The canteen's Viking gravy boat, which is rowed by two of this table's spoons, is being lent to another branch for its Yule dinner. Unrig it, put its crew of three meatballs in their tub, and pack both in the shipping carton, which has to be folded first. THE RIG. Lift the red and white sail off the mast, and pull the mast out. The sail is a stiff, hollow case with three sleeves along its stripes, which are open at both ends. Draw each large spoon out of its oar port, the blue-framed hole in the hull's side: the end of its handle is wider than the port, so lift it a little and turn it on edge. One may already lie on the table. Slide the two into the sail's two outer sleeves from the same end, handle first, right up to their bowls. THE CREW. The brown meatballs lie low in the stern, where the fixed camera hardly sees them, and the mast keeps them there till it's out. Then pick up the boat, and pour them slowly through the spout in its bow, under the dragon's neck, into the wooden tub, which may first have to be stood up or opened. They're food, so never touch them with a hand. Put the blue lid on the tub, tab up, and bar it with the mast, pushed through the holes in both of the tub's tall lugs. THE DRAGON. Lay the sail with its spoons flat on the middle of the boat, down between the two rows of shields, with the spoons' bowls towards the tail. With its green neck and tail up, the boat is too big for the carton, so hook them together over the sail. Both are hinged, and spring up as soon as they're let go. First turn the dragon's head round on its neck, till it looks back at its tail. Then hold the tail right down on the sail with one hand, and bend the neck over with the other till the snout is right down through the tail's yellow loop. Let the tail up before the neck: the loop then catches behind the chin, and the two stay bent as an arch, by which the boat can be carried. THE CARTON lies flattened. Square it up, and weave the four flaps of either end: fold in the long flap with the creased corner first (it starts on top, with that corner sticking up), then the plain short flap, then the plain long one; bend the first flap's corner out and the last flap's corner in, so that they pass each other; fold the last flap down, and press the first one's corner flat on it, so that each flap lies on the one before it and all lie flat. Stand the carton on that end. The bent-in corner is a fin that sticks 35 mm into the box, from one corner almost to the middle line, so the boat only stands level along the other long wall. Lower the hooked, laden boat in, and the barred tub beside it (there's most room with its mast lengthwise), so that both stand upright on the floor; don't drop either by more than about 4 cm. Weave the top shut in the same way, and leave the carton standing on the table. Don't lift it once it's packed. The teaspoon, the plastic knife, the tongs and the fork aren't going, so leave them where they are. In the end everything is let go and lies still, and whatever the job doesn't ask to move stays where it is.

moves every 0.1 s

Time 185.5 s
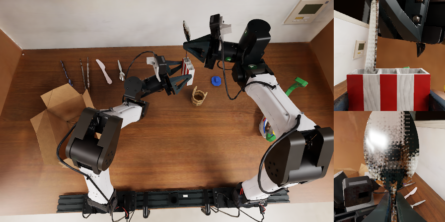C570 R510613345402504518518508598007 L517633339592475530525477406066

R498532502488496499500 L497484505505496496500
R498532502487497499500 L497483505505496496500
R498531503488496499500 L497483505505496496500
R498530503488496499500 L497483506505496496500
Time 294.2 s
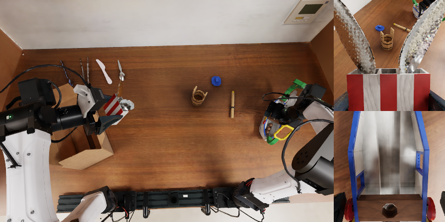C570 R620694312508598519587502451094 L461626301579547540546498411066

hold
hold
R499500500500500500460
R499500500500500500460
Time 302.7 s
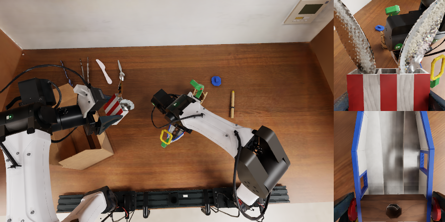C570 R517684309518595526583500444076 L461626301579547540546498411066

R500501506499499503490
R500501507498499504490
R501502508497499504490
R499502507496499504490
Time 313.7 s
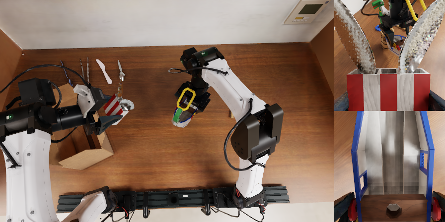C570 R520672316483596478582502443076 L461626301579547540546498411066

R497498499496500503490
R497499499496500504490
R497499499496500504490
R498499498497500503490
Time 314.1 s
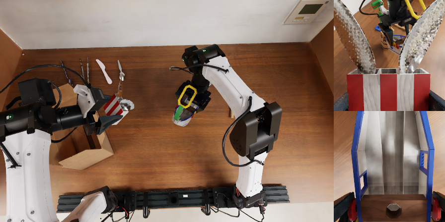C570 R520671316481595475582502443076 L461626301579547540546498411066

R497499498498500503490
R497500497
R497500497
R497500497
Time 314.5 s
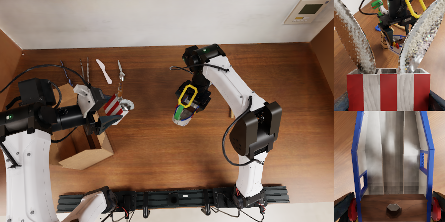C570 R520671316480595475582502443076 L461626301579547540546498411066

R497500497
R497500497
R497500497
R498500497
R499500498
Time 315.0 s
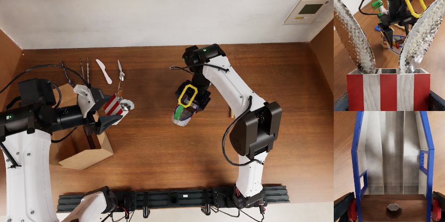C570 R520671316479594474582503443076 L461626301579547540546498411066

R499500498
R500501498
hold
R500501498
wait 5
R496500492502500497490
R493499486505500495490
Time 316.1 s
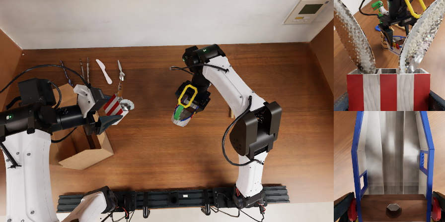C570 R519673315479594473582502443076 L461626301579547540546498411066

R489499480510500492490
R486492476515500491490
R486492476520501488490
R490497477523503486490
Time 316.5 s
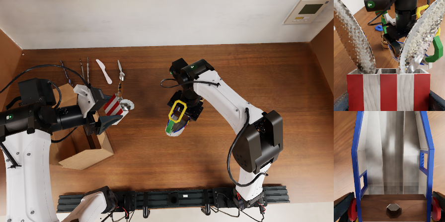C570 R513675307486598484584503446076 L461626301579547540546498411066

R493505481524501485490
R496508483523499484490
R498506491522494487490
R499502497520489490490
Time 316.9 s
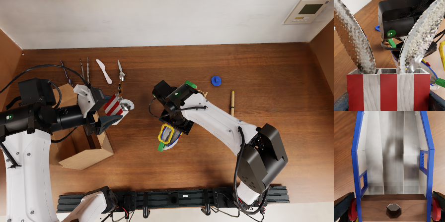C570 R508681300498600500588502453076 L461626301579547540546498411066

R500498503517484493490
R501495506515479495490
R500494508513476497490
R499493508511474497490
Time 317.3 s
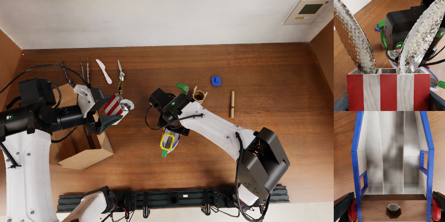C570 R506684300499600508595503471076 L461626301579547540546498411066

R498493507510472498490
R496493507509471498490
R496493506509471499490
R495493506508471500490
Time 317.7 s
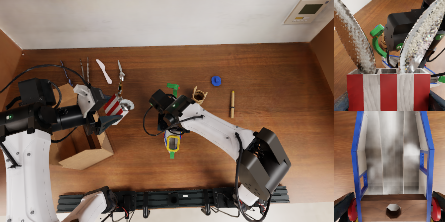C570 R505685302496599510600504497076 L461626301579547540546498411066

R495493504508471500490
R494493504507471500490
R494493505507472501490
R493493505507472501490
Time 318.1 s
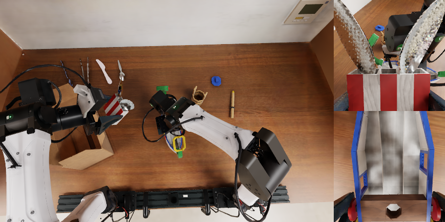C570 R503687302492599510597505525076 L461626301579547540546498411066

R494494505507472501490
R494495505506472501490
R494495506506472501490
R494497506506472501490
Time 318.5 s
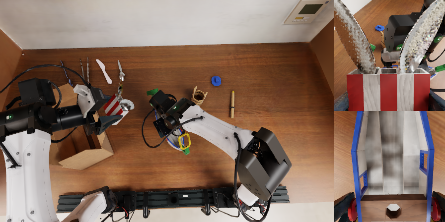C570 R500687303488599510586506551076 L461626301579547540546498411066

R495498506506472501490
R495501505505472501490
R495505504505472500490
R495508504505473500490
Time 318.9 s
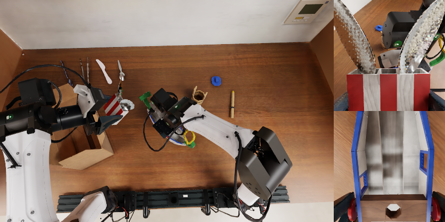C570 R497687304483598509569505572076 L461626301579547540546498411066

R497509503503480499490
R500512502502488499490
R501512503502494499490
R501512503502497500490
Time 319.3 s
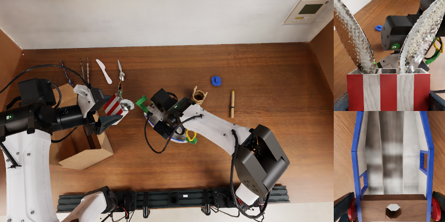C570 R496690304481598508559505581076 L461626301579547540546498411066

R502513502
R502513502
R502511502
R502507503
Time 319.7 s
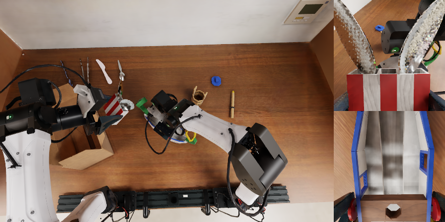C570 R496692304481598507558505582076 L461626301579547540546498411066

R502505503
R502504503
R502504503
R502504503
R502503503
R501503503
R502503502
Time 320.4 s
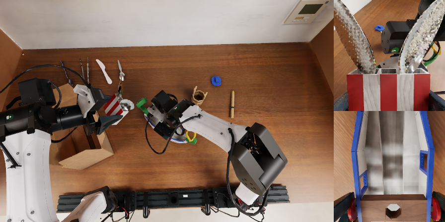C570 R496693304481598507558505582076 L461626301579547540546498411066

R502503502
R502503502
R501502502
R501502502
R501502502
R501502502
R501502502
R502502502
R502502502
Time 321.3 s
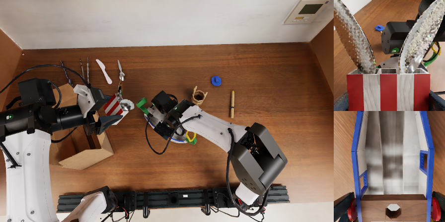C570 R496693304481598508558505582076 L461626301579547540546498411066

R502501502
R502501502
R502501502
R502501502501500499519
R502501502501500499519
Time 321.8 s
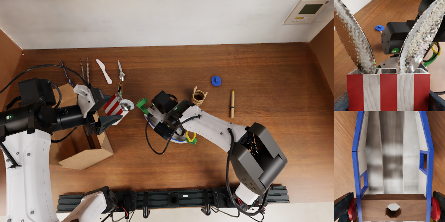C570 R496693305481598508558505582085 L461626301579547540546498411066

R502501502501500499516
R502501501
R502501501
R502501501
R502501501
R503501501
R502501501
R502501500
hold
R502501500
R502501500
R502501500
hold
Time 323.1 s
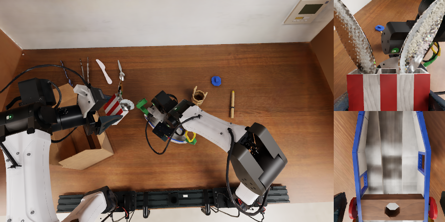C570 R496693305481598508557504582093 L461626301579547540546498411066

hold
R501486500
R501471500
R499455503
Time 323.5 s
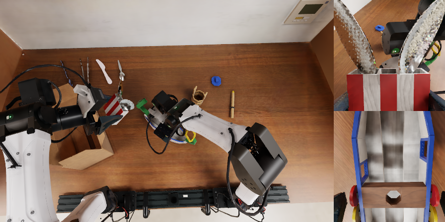C570 R499692303485599504558505582093 L461626301579547540546498411066

R493456509504500504500
R502458518506500505500
R514465523504500504500
R522466527504499503500
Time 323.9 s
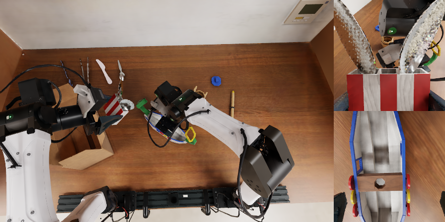C570 R502683308484599507559504581093 L461626301579547540546498411066

R523468530505498505500
R524470529505497506500
R525473527504497506500
R515477518503496505500
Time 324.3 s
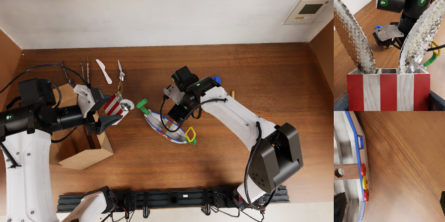C570 R514678318484598510561502579093 L461626301579547540546498411066

R516476514504496506500 L504506497500505502500
R521474512504497507500 L507512493499509505500
R528472512505498508500 L509517492499513507500
R521477508504498507500 L506515496501511507500
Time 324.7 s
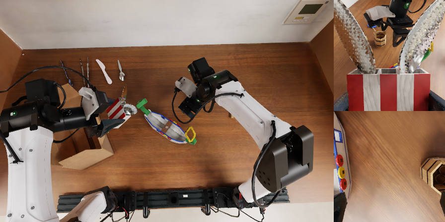C570 R523673323481597514562501579093 L463629298580550533540496408066

R521481500503498507500 L505515497503512508500
R526484494502499507500 L506516494502513509500
R533483491503500508500 L508519492501515509500
R524485493503499507500 L505515496502512508500
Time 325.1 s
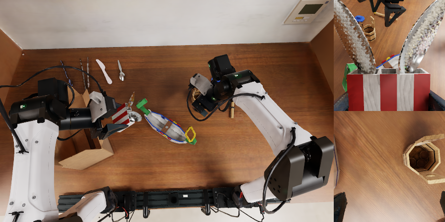C570 R535669324477596517564501577093 L466634296581555523528498404066

R521485493504498508500 L505515495502512508500
R524487492503499508500 L507517494501513508500
R531485492504500509500 L508520492500515509500
R521486495504499508500 L505517494500512507500
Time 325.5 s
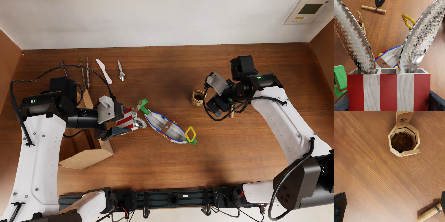C570 R546666323474594522567501574093 L469638294579560513516500401066

R505490494503497506500 L507522492500515509500
R494494494501496505500 L510527489500519511500
R492496494500496504500 L514535486499522513500
R493495495501497504500 L514540485499523514500
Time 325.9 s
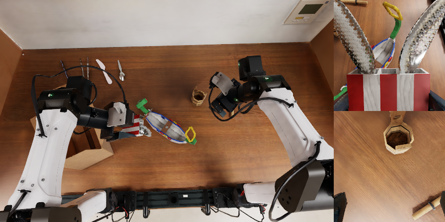C570 R548665323472593523566501575093 L474645290575567499497501400066

R493495495500498504500 L514544486500523515500
R493496494500498504500 L513546489501523515500
R493496495500498504500 L512548490502521516500
R493496495500498504500 L512549491503521516500
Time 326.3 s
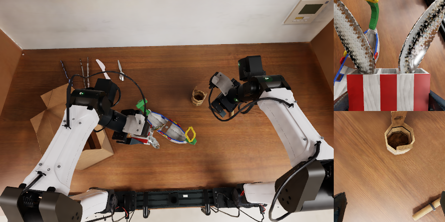C570 R548665323471593523565502576093 L480658287563576485473503404066

R493496495500498503500 L507537493501515513500
R493496495500499503500 L506536493501514512500
R493496495500499503500 L506535495502514511500
R494496495500499503500 L507535494501514511500
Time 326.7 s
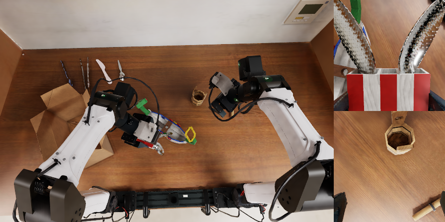C570 R548665323471593523565502576093 L485668285553582478459503409066

R494496495500499503500 L502526495500510509500
R494496495500499503500 L500523496501508508500
R494496495500499503500 L500521496501508508500
R495496495500499503500 L502522495500508508500
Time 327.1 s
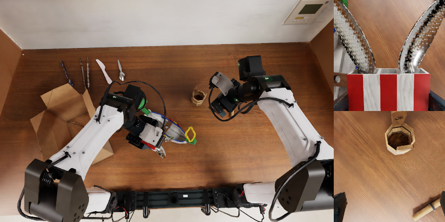C570 R548665323471593523565502576093 L487673284546585476452502413066

R495496495500499503500 L501521496500508507500
R495496496500499503500 L500519497500507506500
R495497496500499503500 L499517497500506506500
R495497496 L499516496500506506500
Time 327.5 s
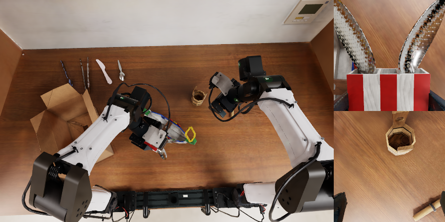C570 R548665322471593523565502576093 L488676284542587475447501415066

R495497496 L499516496500506506500
R495496496 L499516496500506506500
R495497496 L498513497500504505500
R496497497 L496510497499503504500
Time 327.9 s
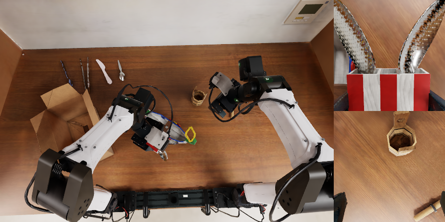C570 R547665322470593523565502576093 L489678283540588474444501417066

R497498497 L496509498499502503500
R497498497 L496508498499502503500
R497499497 L496509497499502503500
R498498497 L496508497499502503500
R498498498 L496508498499502503500
R498499498 L496508498499502503500
R498499498 L496508498499502503500
R498499498 L497508498499502503500
R498499498 L497508498499502503500
R498499498 L496508498499502503500
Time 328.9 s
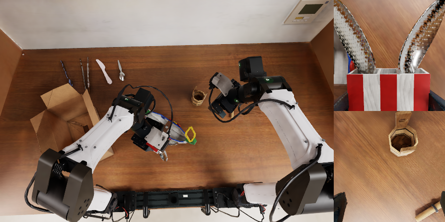C570 R547664322469592523564503576093 L489679283539588474444501417066

R499499499 L496508498499502503500
L496508498499502503500
L496508498499502503500
L496508498499502503500
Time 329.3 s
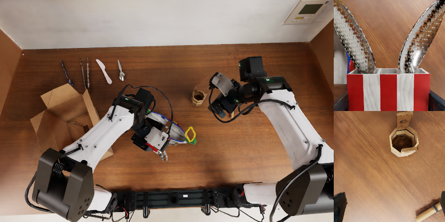C570 R547664322468592523564503577093 L489679283539588474444500417066

L497506498499502503500
L498504499
L499502500
hold
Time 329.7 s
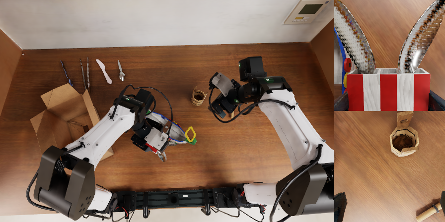C570 R547664322468592523564503577093 L488681283537589473443499418066

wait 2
L503501504
L506501508501502501500
L510500513
L514497519503502500500
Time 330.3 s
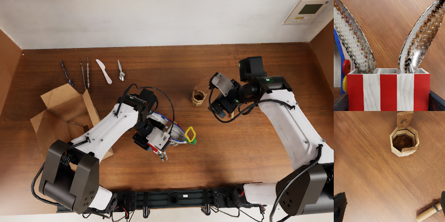C570 R547664321468592523564503577093 L489682284535589471441496419066

L518496526504501500500
L520496529504500500500
L520496530503499500500
L518496527
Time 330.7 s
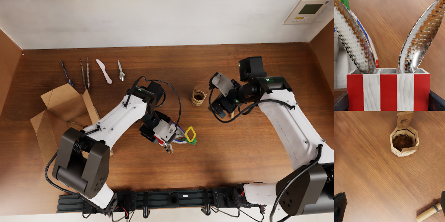C570 R547664321468592523564503577093 L495683292534590473440499420066

L516496523
L510496514
L509495512501498501500
L508495512
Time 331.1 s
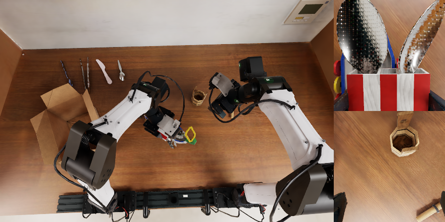C570 R547664321468592523564503577093 L499683297534590473440499420066

L509495513
L508495511
L507495510
L508495510
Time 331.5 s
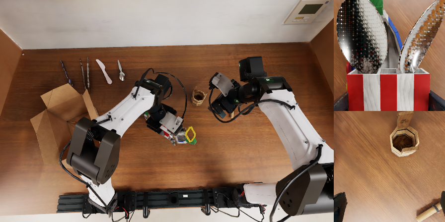C570 R547664321468592523564503577094 L500683299534590474440499420066

L508495511
L506495509
L504495506
L503495504
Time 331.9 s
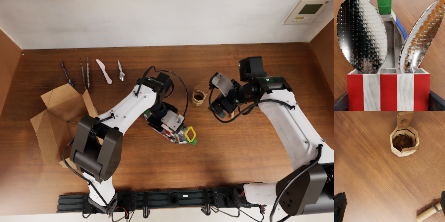C570 R547664321468592523564503577094 L502683301534590474440499420066

L503495504
L502495504
L503495504
L503495503
L502495503
L502495503
L502495503
L502495503
L502495503
L502495503
L502497502
L501498501
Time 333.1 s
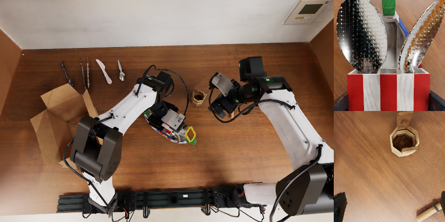C570 R547664321468592523564503577094 L502682301534590474441499419066

hold
hold
hold
hold
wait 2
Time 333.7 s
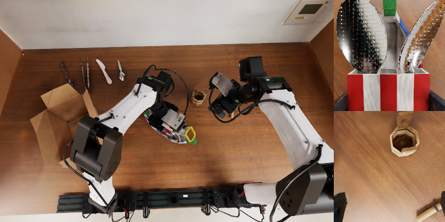C570 R547664321468592523564503577094 L502682302534591474441499419066

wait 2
L501503499502500503500
L502506498503500505500
L502507498504500505500
L500508498504500505500
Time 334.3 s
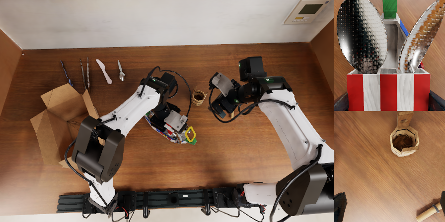C570 R547664321468592523564503577094 L504683301530592477440499420066

L497510497503499506500
L496511496502499505500
L496510496502499504500
L495508497501499503500
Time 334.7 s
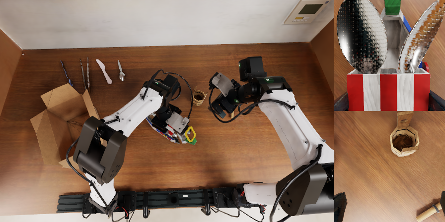C570 R547664321468592523564503577094 L504685301527594479440499420066

L495505496
L496504497
L496503496
L497503496
L497503496
L497503496
L497503496
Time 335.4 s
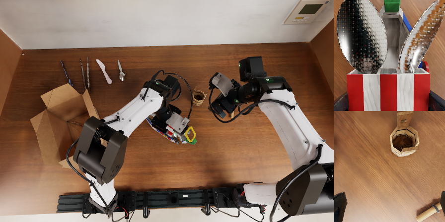C570 R547664321468592523564503577094 L503686301526594480441499419066

L497503496
L497502497
L497502497
L497502497
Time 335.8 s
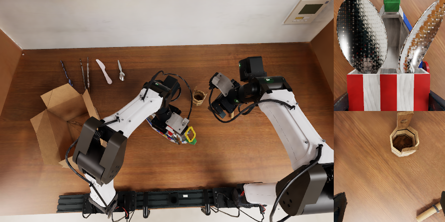C570 R547664322468592523564503577094 L503686301526594480441500419066

L497502497
L497502497
L497502497
L498502497
L498502498
L498502498
L498502498
L498502498
L498502498
L498502499
L498502499
L498502499
L498502499
L498502499
L498502498
L497502497
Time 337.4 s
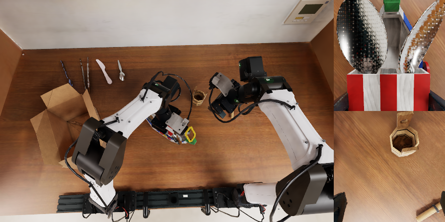C570 R547664322468592523564503577094 L503686301527594481441500419066

L497502497
L498502497
L498502498
L498502498
L498502498
L498502498
L498502499
L498502499
L498502499
L498502499
L498502499
L498502499
L499502499
L498502497
L497502496
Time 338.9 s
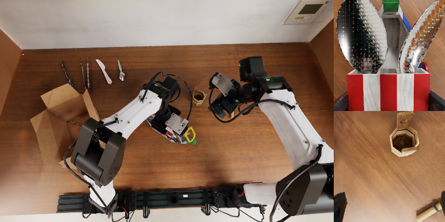C570 R547664322468592523564503577094 L503686300527594481441500419066

L497502497
L499502499
L503496505
L504497505
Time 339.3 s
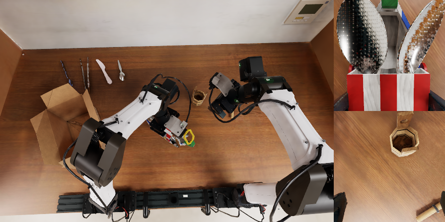C570 R547664322468592523564503577094 L502687299525595479441498419066

L504496505
L504496504
L504496505
L503497505
L503497505
L504496504
L504497504
L503497505
L503496505
L504496504501500499514
L504497504502500499514
L504497506502500498509
